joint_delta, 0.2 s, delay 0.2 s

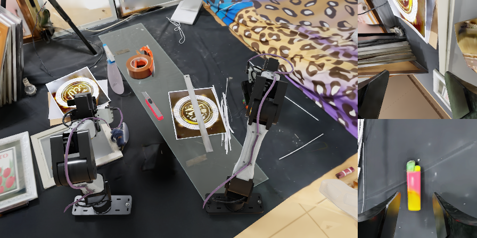R joints -20 121 86 -29 -18 -30, 454 -361 40, 51 14 -85, 25 -97 -2, 49. L joints 11 73 31 4 -14 92, 326 370 121, 70 39 -60, -62 -9 -78, 87. Camera -415 -24 1040, 61 -1 -79, -2 -100 0

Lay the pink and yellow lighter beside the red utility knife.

R503501490512501501501 L500500500500500500501
